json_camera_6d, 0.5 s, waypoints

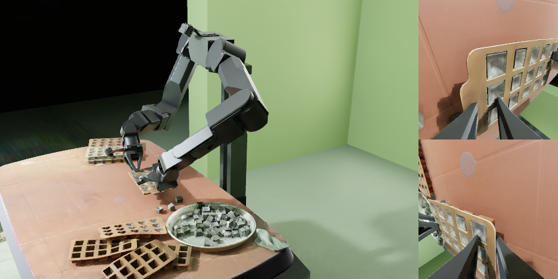R -283 119 1852, 23 93 -30, -28 36 89, 22. L -177 171 1714, -28 55 79, -34 -83 45, 22. Base. Camera 810, 0 -94 -34
{"right": {"position": [-0.283, 0.119, 1.852], "rotation": [-0.932, 0.115, -0.342, -0.282, 0.358, 0.890], "gripper": 0.022}, "left": {"position": [-0.177, 0.171, 1.714], "rotation": [-0.897, 0.145, -0.417, -0.342, -0.825, 0.449], "gripper": 0.022}, "base": [0.000, 0.000, 0.000]}

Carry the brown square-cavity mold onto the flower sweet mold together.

{"right": {"position": [-0.318, 0.063, 1.905], "rotation": [-0.932, 0.096, -0.350, -0.295, 0.364, 0.883], "gripper": 0.015}, "left": {"position": [-0.216, 0.120, 1.764], "rotation": [-0.901, 0.129, -0.415, -0.322, -0.840, 0.437], "gripper": 0.017}, "base": [0.000, 0.000, 0.002]}
